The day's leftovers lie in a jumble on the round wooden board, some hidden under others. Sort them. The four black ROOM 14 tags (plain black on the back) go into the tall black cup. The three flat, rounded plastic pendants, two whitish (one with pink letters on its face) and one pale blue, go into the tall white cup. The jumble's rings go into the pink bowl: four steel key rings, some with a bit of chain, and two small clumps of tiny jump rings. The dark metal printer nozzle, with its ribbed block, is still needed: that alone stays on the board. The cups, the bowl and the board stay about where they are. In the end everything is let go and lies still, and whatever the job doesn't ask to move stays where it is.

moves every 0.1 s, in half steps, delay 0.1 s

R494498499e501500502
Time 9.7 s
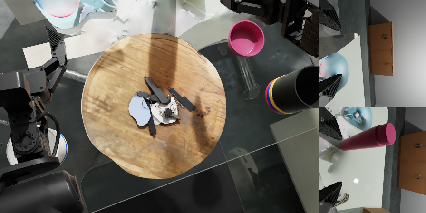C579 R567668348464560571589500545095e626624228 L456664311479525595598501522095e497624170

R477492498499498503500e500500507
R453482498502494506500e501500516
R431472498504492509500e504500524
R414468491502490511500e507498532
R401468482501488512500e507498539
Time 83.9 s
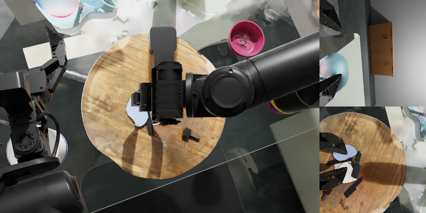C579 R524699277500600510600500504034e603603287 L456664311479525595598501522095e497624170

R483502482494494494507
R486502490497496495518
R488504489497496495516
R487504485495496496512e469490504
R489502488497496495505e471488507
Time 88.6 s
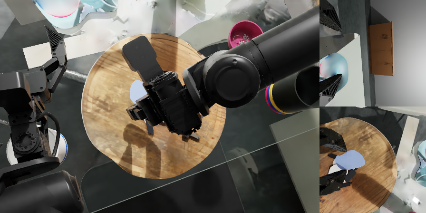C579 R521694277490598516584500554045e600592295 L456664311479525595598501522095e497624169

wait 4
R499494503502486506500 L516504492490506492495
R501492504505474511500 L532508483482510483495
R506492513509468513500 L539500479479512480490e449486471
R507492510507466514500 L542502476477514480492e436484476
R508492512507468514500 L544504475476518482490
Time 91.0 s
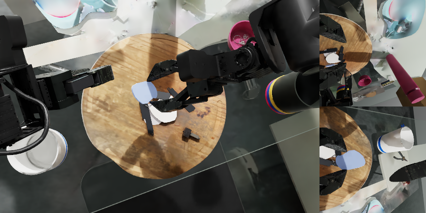C579 R522686281437577490486501599045e622574302 L498672288555573541579439502050e467622192

L517508486485508488495e455474523
L514508488487508492493
L525508483485510488494
L527506487484510487495
L515502494492506491500e471480517
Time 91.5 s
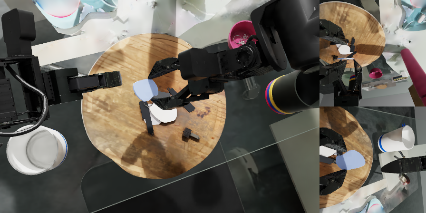C579 R523687282436577491485500599045e622574302 L505673284568570524571429506040e459617200

L508502494494504494494e469478511
L508504490492504496494
L513504491491506494495
L512504492491506494500
L514502495493504493500e476478518
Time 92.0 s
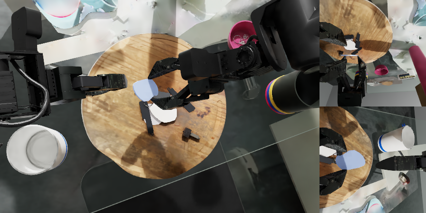C579 R522687282436577491485500599045e622574302 L508674281573567516566426508033e454613204

L513502494493504493500e470474516
L502506492494504499500
hold
hold
hold
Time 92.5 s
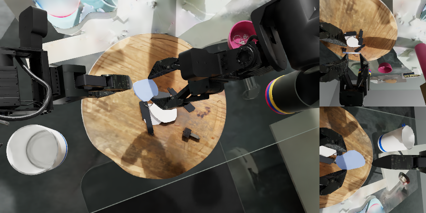C579 R522686282436577491485500599045e622574302 L510674280576564512563423509033e451611208

hold
L513512501
L527522504
L537528501
L537528501e496494508
L522516500499500498468e487490506
L503508493498502501468
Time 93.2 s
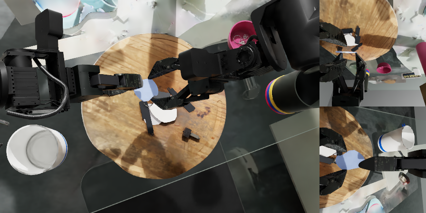C579 R522686282436577491485500599045e622574302 L517679282576564512563423510029e453611208

L499500498500500500477
L499500498500500500495
hold
hold
hold
R500500500500500500514
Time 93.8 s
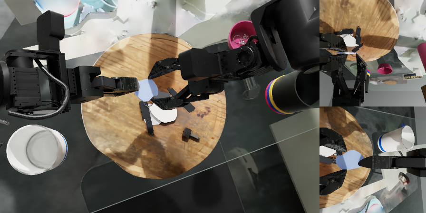C579 R522686282436576491485500599045e622574302 L517680281576564512563423510003e452611209

R498500501500500500513
R498500501500500500511
hold
hold
hold
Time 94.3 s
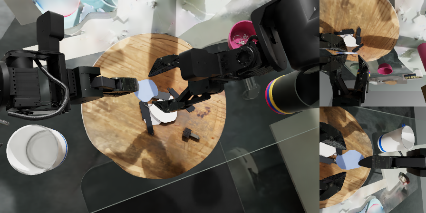C579 R522686282436576491485500599057e622574302 L517680281576564512563423510003e452611208

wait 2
R507492500 L497496499
R513484501 L492492498
R522476504500500490500 L475478495
R529470507502500482500 L461466495e457464497
R516470509504498485500 L460468498e454458500
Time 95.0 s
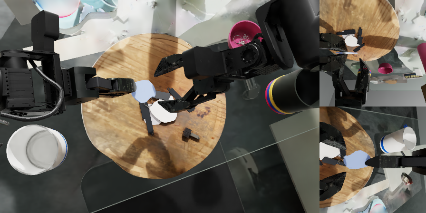C579 R525685282439579490485501599057e623571303 L515678280576564512563423510003e451610208

R506478508505498489500 L466480496
R502486503503500491500 L481484496
R503488501503500493500 L484486498
R501490502501498494500 L487486499e481476503
R503492501501500494500 L487486499e478472503
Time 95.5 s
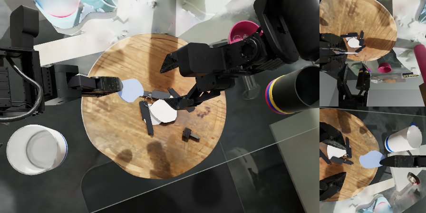C579 R529680283448585492485500599057e621565305 L508672280576564512563423510003e444603207

R501492502501500494500 L484492498
R503492501 L488490501
R501492502502498496500 L490490500
R502496499 L494494499
R497496499 L498496501e491488504
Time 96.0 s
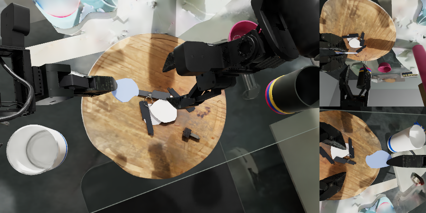C579 R530679283452588493485500599057e619562305 L505670279576564512563423510003e440599207

Le493490504
hold
hold
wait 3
L482494483498500511498
L463486470495500521498
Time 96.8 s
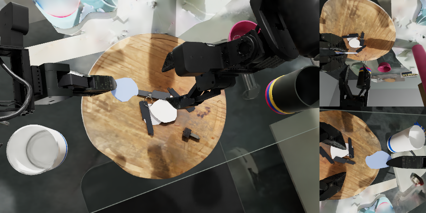C579 R529679283452588493485500599057e619562305 L504669279575565512564424510003e439597206

L447482461496498527498
L443482459496496529498
L455486463496498522498
L458488463496498522498
L450486459494498526498
